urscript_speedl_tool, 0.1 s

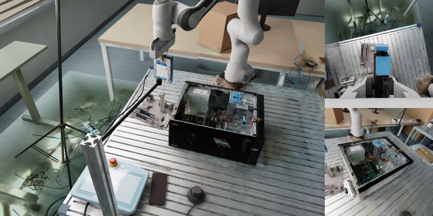R 4 638 1154, 2 100 -1, 49 -1 87, 23. Camera 988, 0 65 76, 100 0 0

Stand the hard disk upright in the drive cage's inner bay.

speedl(in_tool([-0.114, -0.022, 0.000, 0.01, -0.01, -0.09]), a=5)
rq_move(255)
